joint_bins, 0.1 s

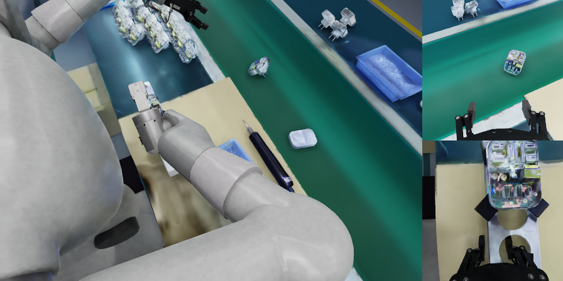R joints 69 2 -115 -102 84 37 -24, 175 188 33, 1 50 -87, 100 0 0, 30. L joints 8 44 -24 -96 -19 38 -48, 466 435 194, 77 -29 -57, -37 -93 -3, 71. Camera 170 -223 701, 21 42 -88, 90 -44 0

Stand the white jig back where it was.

126 130 129 127 124 128 131 0 128 128 128 128 128 128 128 255
